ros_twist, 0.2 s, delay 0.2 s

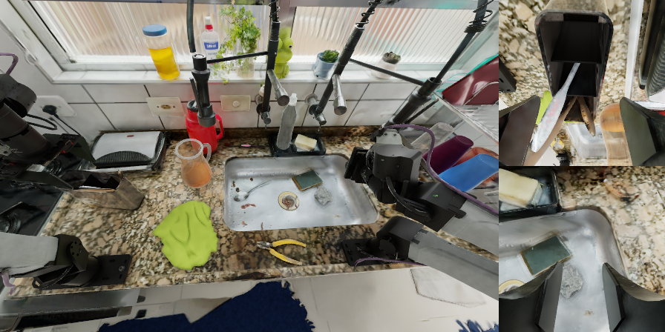R 237 -383 127, 90 -24 -36, -23 -97 9, 44. L 219 432 163, 0 3 -100, 99 -14 -1, 87. Camera -83 0 561, 60 -7 -79, -7 -100 3

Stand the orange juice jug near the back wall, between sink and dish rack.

right_twist: {linear: {x: 0.004, y: 0.150, z: 0.025}, angular: {x: 0.07, y: -0.05, z: 0.24}}
right_gripper: {position: 0.087}
left_twist: {linear: {x: 0.000, y: 0.000, z: 0.000}, angular: {x: 0.00, y: 0.00, z: 0.00}}
left_gripper: {position: 0.087}
